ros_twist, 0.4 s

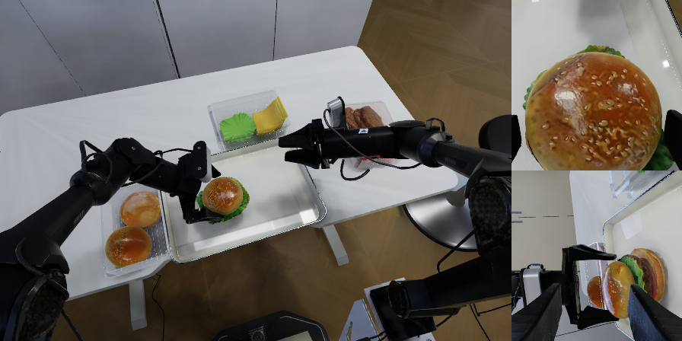R 330 -138 151, 35 88 -32, -12 -30 -95, 47. L 301 33 72, -6 -62 -79, -99 13 -2, 99. Camera 11 12 639, 50 -12 -86, -24 -97 0

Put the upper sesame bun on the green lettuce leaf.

right_twist: {linear: {x: 0.000, y: 0.000, z: 0.000}, angular: {x: 0.00, y: 0.00, z: 0.00}}
right_gripper: {position: 0.047}
left_twist: {linear: {x: 0.002, y: 0.036, z: 0.071}, angular: {x: 0.00, y: 0.00, z: 0.00}}
left_gripper: {position: 0.100}
